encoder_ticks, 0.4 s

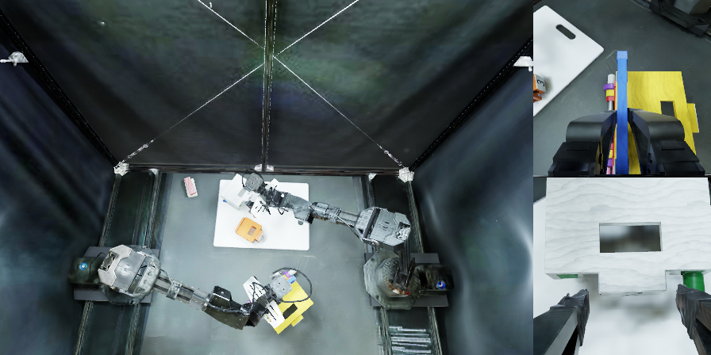R joints -28 23 5 -11 19 16, 276 46 99, 36 57 -73, 84 -54 -1, 49. L joints -19 20 -4 38 57 -75, -65 -47 157, 38 -48 -79, -78 -63 0, 10. Camera -177 10 1254, 42 -2 -91, 2 -100 3
1729,2312,2100,1918,2263,2234,49,1831,2273,2006,2476,2701,1193,10

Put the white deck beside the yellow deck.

1728,2342,2078,1916,2258,2237,48,1831,2273,2006,2476,2701,1193,0
